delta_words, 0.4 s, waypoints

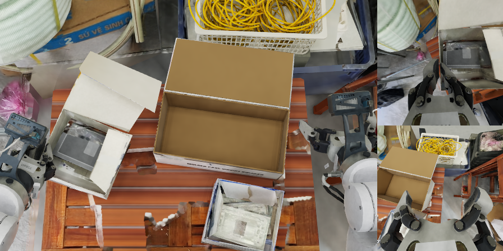R 288 890 314, -8 58 81, 100 1 9, 126. L -286 907 260, 18 64 75, 93 14 -35, 2. Camera 1111, 0 95 32, 100 0 0

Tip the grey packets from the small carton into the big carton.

L right 65 up 68 away 70 tipaway 8 cw 4 tipleft 16 close 2
